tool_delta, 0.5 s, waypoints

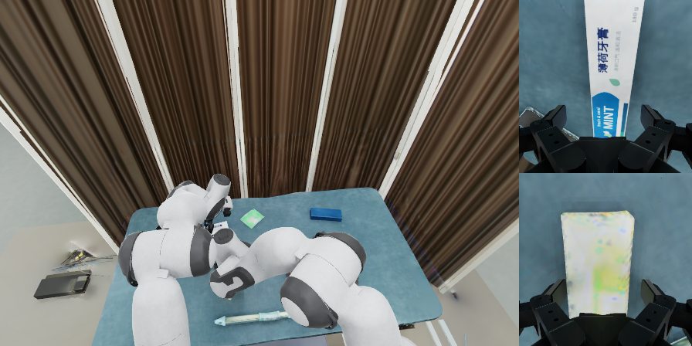R -130 1103 473, 0 100 -2, 90 -1 -43, 84. L -274 1049 706, -36 93 0, 29 11 -95, 85. Camera 1138, -1 71 71, 100 1 0

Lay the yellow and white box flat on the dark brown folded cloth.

R506492516501501501501 L500500500
